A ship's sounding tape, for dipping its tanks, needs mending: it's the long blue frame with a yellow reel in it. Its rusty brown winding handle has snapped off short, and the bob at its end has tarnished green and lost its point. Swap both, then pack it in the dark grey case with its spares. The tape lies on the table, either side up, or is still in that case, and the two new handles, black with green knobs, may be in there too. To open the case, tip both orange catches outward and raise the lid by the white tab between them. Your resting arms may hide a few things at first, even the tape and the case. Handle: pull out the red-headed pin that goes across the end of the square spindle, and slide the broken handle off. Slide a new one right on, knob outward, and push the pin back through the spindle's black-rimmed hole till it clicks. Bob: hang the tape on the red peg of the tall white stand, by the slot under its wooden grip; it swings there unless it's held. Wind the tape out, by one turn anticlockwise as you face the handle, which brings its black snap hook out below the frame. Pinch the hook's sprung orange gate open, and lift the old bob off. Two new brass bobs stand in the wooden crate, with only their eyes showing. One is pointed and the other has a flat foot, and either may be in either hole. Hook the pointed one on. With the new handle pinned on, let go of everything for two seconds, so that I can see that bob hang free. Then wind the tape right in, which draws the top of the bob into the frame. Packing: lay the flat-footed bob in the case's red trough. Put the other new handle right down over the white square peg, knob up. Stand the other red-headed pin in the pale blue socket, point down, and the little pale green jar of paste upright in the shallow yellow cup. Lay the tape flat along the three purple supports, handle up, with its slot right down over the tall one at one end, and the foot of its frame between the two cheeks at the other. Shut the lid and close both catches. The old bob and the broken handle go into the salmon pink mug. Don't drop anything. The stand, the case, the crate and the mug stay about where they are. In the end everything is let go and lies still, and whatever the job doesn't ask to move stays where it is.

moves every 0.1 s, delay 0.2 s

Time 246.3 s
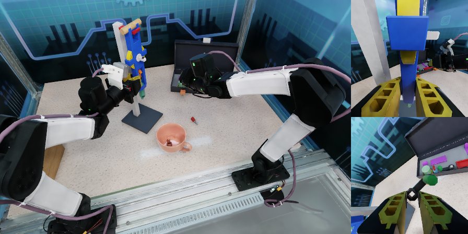C549 R514628417463544582581559505022 L471611398551498586586500449022

R471424466529492525490
R473425465528492525490
R475425463528492525490
R485434475522495521490
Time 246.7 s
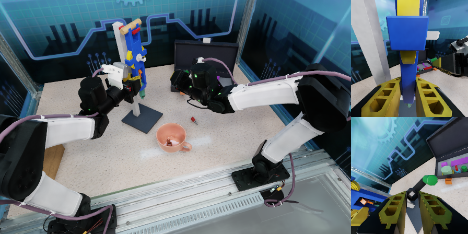C549 R504619407449521583569568526022 L471611398551498586586500449022

R486435474522495521490
R487442474520495520490
R483448468520494519490
R485453470518494517490
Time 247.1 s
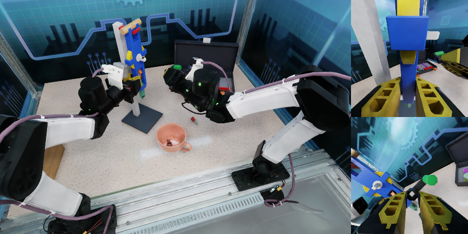C549 R498607399442497581556570543022 L471611398551498586586500449022

R489454474516495516490
R491458482513496514490
R490463488511497512490
R489469495508498510490
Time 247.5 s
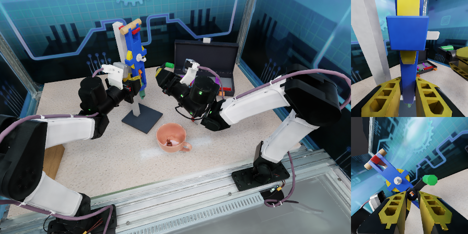C549 R492600391438481576547569555022 L471611398551498586586500449022

R488469498506498509490
R488464498506498510490
R492462497506497511490
R492465497505497510490
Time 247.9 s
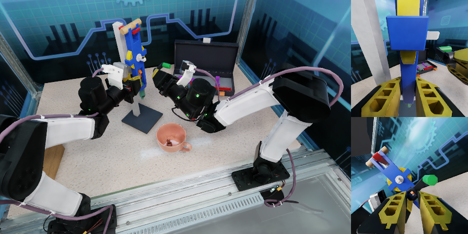C549 R489601392438478575546567557022 L471611398551498586586500449022

R491468498505497509490
R489468498505497509490
R488469498505497509490
R491469496505497509490
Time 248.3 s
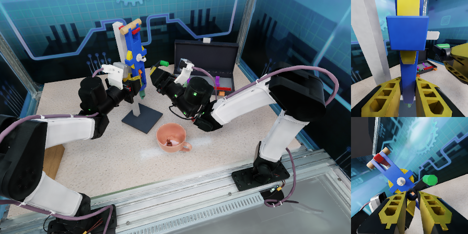C549 R487600393438477575545568558022 L471611398551498586586500449022

R494468495505497509490
R496467494505497509490
R496467494505497509490
R496467494505497509490
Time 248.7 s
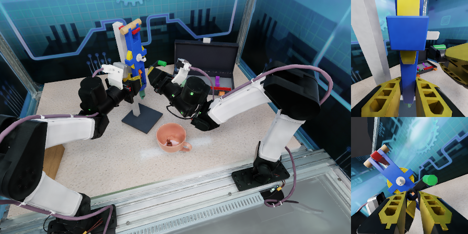C549 R486600393438477575546568558022 L471611398551498586586500449022

R496467494505497509490
R498472495504497507490
R499483495503497504490
R499491496502498502490
R500493497
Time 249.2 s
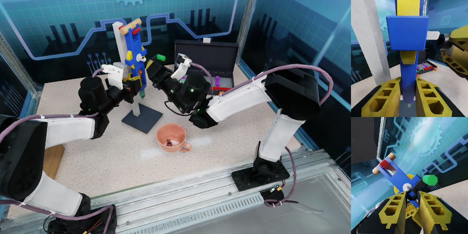C549 R485594393440471574541569560022 L471611398551498586586500449022

R501494498
R501496498
R501496498
R501497499
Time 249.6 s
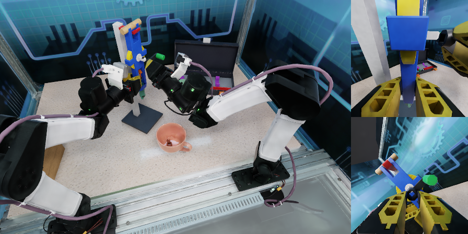C549 R485593393439470573540568561022 L471611398551498586586500449022

R501497499
R501498499
hold
hold
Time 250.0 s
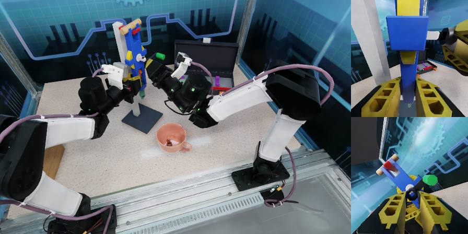C549 R485592393439469573539568562022 L471611398551498586586500449022

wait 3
R498501500
R497501501501500501490
R495501502
R494503503502500502490
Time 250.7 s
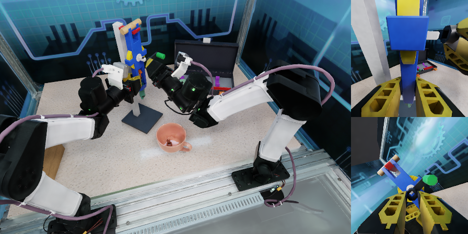C549 R485591392439468573539568562022 L471611398551498586586500449022

R493507503
R493512503
R494513503
R494512503499500497490
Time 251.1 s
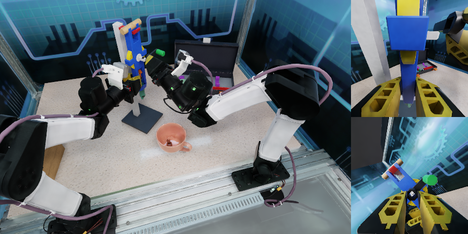C549 R485589392441464572536568563022 L471611398551498586586500449022

R494513503499500497490
R494513503499500497490
R494512503499500497490
R496508502
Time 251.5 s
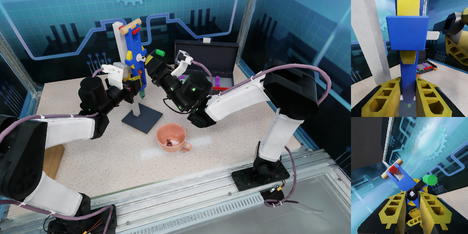C549 R485589392441464572536568564022 L471611398551498586586500449022

R499503501
hold
hold
R499500501
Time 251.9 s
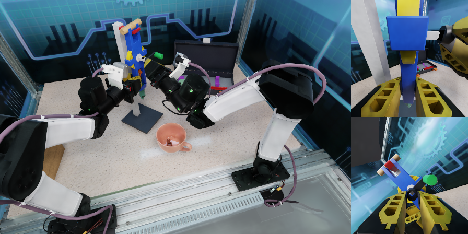C549 R483592393440466572537568563022 L471611398551498586586500449022

R498500502499499500490
R497500502
R497502503
R496504503
R496505503
R495505503498499498490
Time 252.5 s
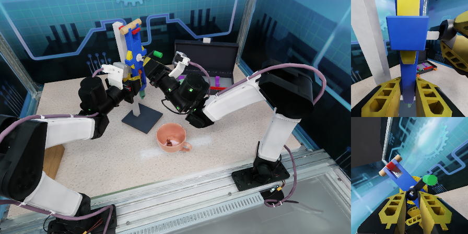C549 R483591393439465571536568564022 L471611398551498586586500449022

R495504503498498498490
R494504503
R493504503499498498490
R492504504
R491505505498498498490
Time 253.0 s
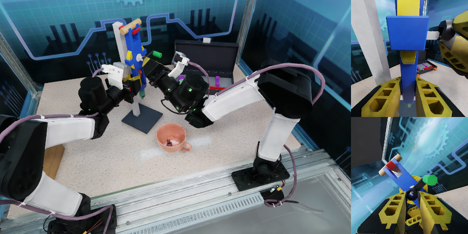C549 R482591393439465571536568564022 L471611398551498586586500449022

R491505504498498498490
R491505504497498498490 L502500499
R492505504497498498490 L503500498
R492505503497498498490 L503500498
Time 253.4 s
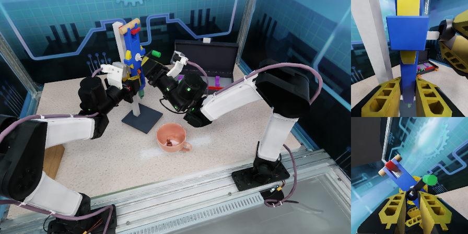C549 R481591393439465571536568564022 L470611398549498587587500451022

R493505503497498498490 L503500498
R493505503497498498490 L503500498
R493505503497498498490 L503500498
R493505503498498498490 L504500498
R494505503498498498490 L504500498
R494505503498498498490 L504500498
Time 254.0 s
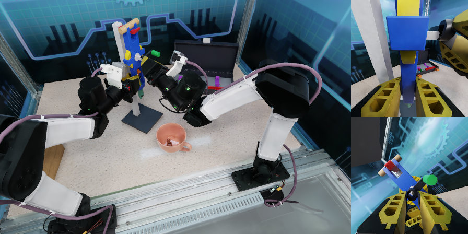C549 R481591394439465572536568564022 L470611398549498587587500451022

R494505502498498498490 L504501498
R494505502498498498490 L504501498
R494505502498498499490 L504500498
R494505502498498498490 L504500498
R494505502498498498490 L504501498
R494505502498498499490 L504500498
R494505502498498499490 L504500498
R496505501498498498490 L504501498
R497506499498498498490 L504500498
R499506498498498498490 L504500498
R500507497498498498490 L504500497
R502507496498498498490 L504501498
R503508496498498498490 L504501498
R504508497498498498490 L504501498
R504508497498498498490 L504500498
R504508496498498498490 L504500498
R503508496498498498490 L504500498
R503508496498498498490 L504500498
R503508497498498498490 L504500498
R503508497498498498490 L504500498
R503508497498498498490 L503500498
R503508496498498498490 L503500498
R503508497498498498490 L503500498
R503508497498498498490 L503500498
R503508497498498498490 L503500498
R503508496498498498490 L503500498
R503507498498498498490 L503500498
R504506501498498498490 L503500498
R504506502498498498490 L503500498
R503505502498498498490 L503500498
R503505502498498498490 L503500498
R503505502498498498490 L503500498
R503505502498498498490 L503500498
R503505502498498498490 L503500498
R503505502498499498490 L503500498
R504505502498499498490 L503500498
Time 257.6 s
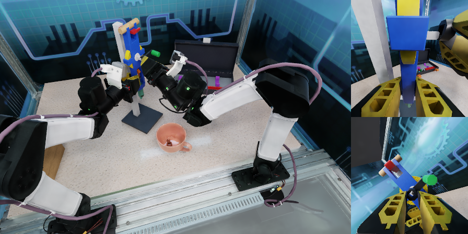C549 R481590394439465571536568564022 L470611398549499587587499451022

R504505502498499498490 L503500498
R503505502498499498490 L503500498
R503505502498499498490 L503500498
R503505502498499498490 L503500498
R504505502498499498490 L503500498
R504505502498499498490 L503500498
R504505502498499498490 L503500498
R505505501498498498490 L503500498
R507505500498498498490 L503500498
R509506499497497497490 L503500498
R511506498497497497490 L502500498
R511506498497498497490 L502500499
R510507499497499498490
R508508500497500498490
R508508500498500498490
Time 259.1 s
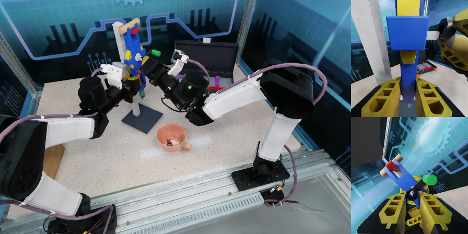C549 R482590393437466570535568565022 L471611398551499586586498449022

R508508500
R508508500498500498490
R507507501 L498500501
R504505501 L496500501
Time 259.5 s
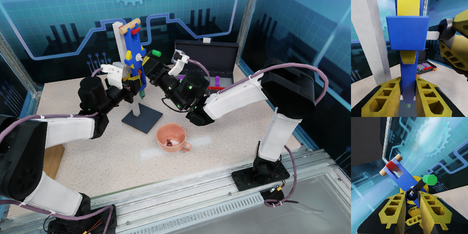C549 R482590393437466570535568565022 L471611398551499586586499449022

R502503501 L495500502
L494500502500497500490
R502499500 L494500502500497500490
R502499500 L495500502500497500490
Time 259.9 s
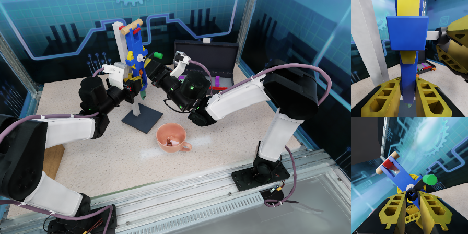C549 R483592393436469570536568564022 L472611397552499585585500448022

R502498500 L495500502
R501498500 L495500502
R501498500 L495500502
L495500502
L495500502
L496500502
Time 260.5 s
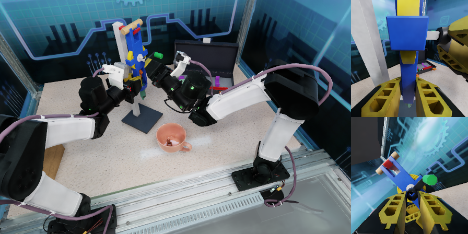C549 R484592393436469570536568563022 L472611397552499585585500448022

L496500502
L496500501
L497500501
L497500501
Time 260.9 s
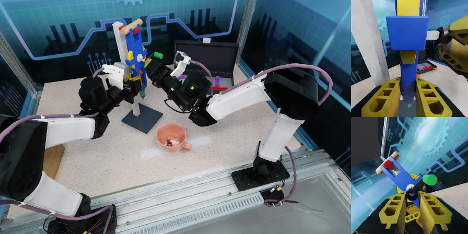C549 R484592393436469570537568563022 L472611398552499586586501448022

L497500501
L497500501
L498500501
hold
R500499501
R499499501
R498499501
R497499501
R496499502
R495499502
R495499502
R494499503
R494499503
R494499503
R494499503
R494499503
R495499502
R496500501
R498500501
R498500501
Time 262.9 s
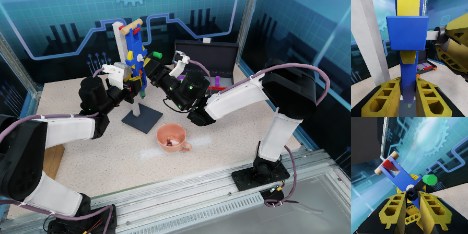C549 R483592394436469570536568563022 L472611398552499586586501448022

hold
hold
hold
hold
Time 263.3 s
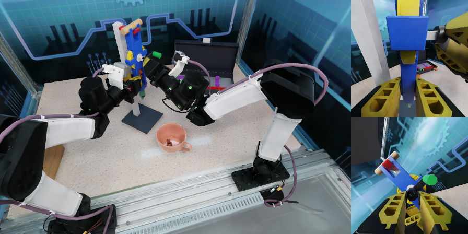C549 R482592394436468570536568564022 L472611398551499586586501449022

hold
R499501501
R498501502
R497501502
R496501503
R496501503
R495501504
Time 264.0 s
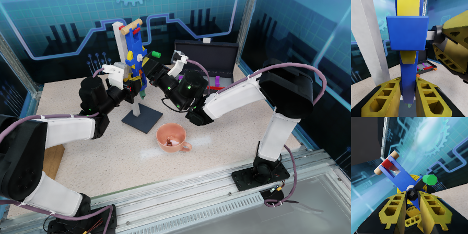C549 R481592394437468570536568564022 L472611398551499586586500449022

R495501504
R494500504
R494501504
R494501505
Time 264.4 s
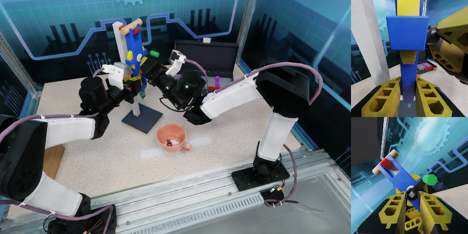C549 R480592395437468570536568563022 L472611398551499586586500449022

R494500505499499500490
R494501504
R495501503494499503490
R496501501490499505490
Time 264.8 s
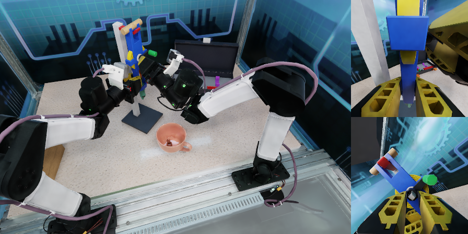C549 R478592396437468571536569563022 L472611398551499586586500449022

R497501501491499504490
R498501501493500503490
R499501501495500501490
R499501500496500500490
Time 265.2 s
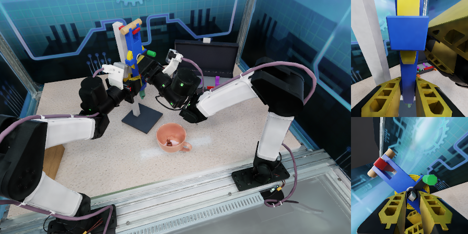C549 R477592397438469572532573560022 L471611398551499586586500449022

R499501500497500500490
hold
hold
hold
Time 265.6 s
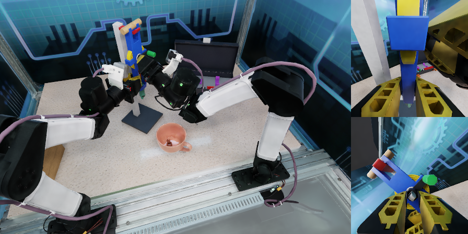C549 R477592397438470572531575558022 L471611398550499586586500450022

hold
hold
hold
hold
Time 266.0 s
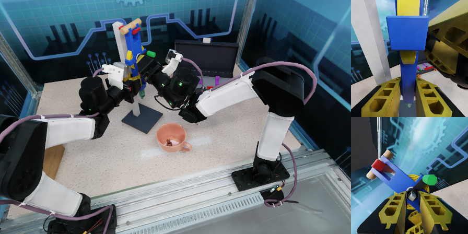C549 R477592397438471573531576557022 L471611398550499586587500450022

hold
hold
R500501499500500499525
R500501499500500499525
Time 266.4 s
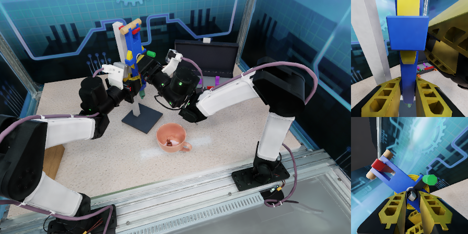C549 R477592397438471573531576557022 L471611398550499586587500450022

R500500500500500499521
R502496499
R502494499
R502494499502500502500
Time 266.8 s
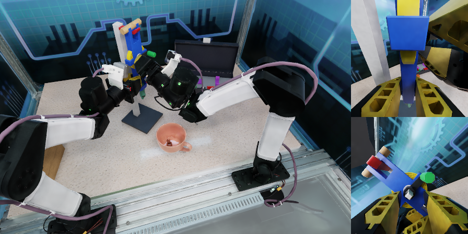C549 R477594397438474574534576556046 L472611398551499586586499449022

R502494499502500502500
R502494498502499503500
R502494498
R502494498
R501496498
R501498498
R500499499
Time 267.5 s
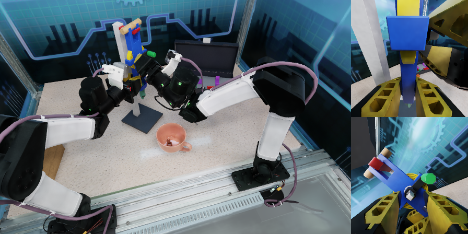C549 R477593397438472573532576556046 L472611398551499586586499449022

hold
R499503499
R499503499
R500503500
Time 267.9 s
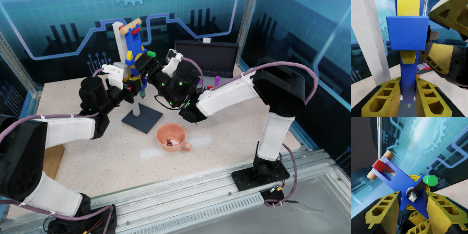C549 R477592397438471573531576557046 L472611398551499586586499449022

R500503500
R500503500
R500503501
R500503501
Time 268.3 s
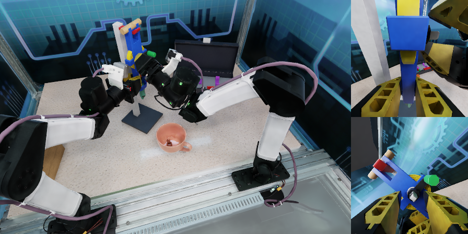C549 R477591397438470572530576557046 L472611398551499586586499449022

R505504498
R510504494
R514502492
R515498491
R518498489
R521500487
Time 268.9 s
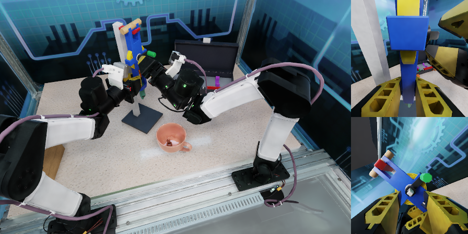C549 R480593395437472572531576557046 L472611398551499586586499449022

R525505488499501497500
R527506489498500495500
R522515494495498488500
R515528499493496480500
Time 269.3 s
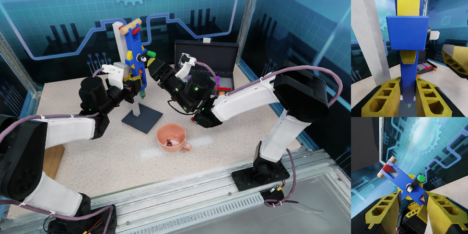C549 R488592392437471572531576557046 L472611398551499586586499449022

R508542504490494473500
R506553506488493469500
R505558505487491467500
R507560503486491466500
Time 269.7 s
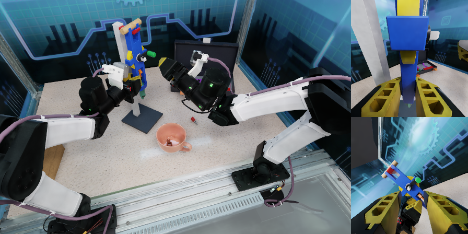C549 R496592390433479571537574557046 L472611398551499586586499449022

R508560502486491466500
R509557500487490467500
R510551500487490468500
R512542500489490470500
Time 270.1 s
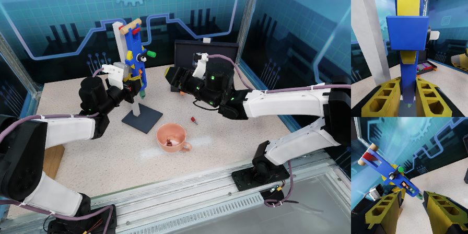C549 R501605392426506567553567552046 L472611398551499586586500449022

R512534500490490471500
R514532500491490472500
R515533500490490472500
R516536500490491471500
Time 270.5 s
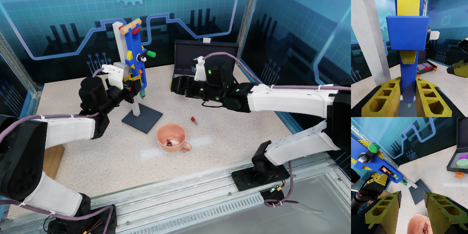C549 R505618393426534559566557550046 L471611398551499586586500449022

R516540500489491470500
R517543499488491470500
R520542499488491470500
R521540500489491471500
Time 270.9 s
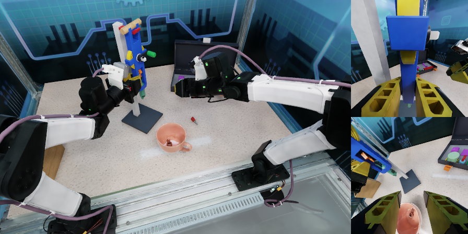C549 R510626394433555550574544551046 L471611398551499586586500449022

R522538500489490471500
R522537500489490471500
R523537499488490470500
R524537498488491470500
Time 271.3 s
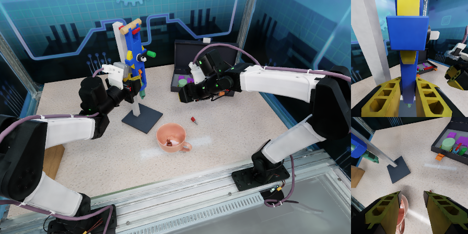C549 R515636395446575539579529553046 L471611398551499586586500449022

R526536498489492470500
R529535499490493470500
R528530500491494473500
R526526501492495475500
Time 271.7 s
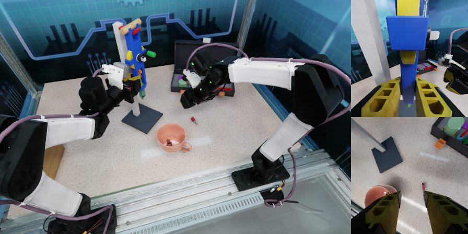C549 R519646395462589526579517559046 L471611398551499586586500449022

R523523501493496478500
R521522501494496481500
R517524501495497485500
R514524502496499488500
